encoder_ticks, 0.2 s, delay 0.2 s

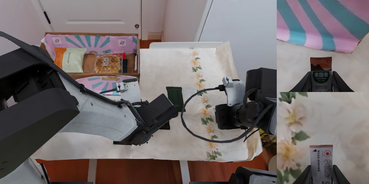R joints -10 67 21 -20 -6 -14, 225 -249 17, 41 4 -91, 10 -100 0, 25. L joints -58 103 39 -7 -45 -63, 264 39 14, 72 19 -66, 24 -97 -2, 25. Camera -25 5 570, 52 0 -86, 0 -100 0
1939,2807,2281,1816,1975,1889,25,1393,3217,2491,1967,1530,1334,25

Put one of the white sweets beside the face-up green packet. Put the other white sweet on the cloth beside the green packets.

1942,2736,2378,1652,1979,1891,23,1375,3128,2531,1834,1524,1303,23
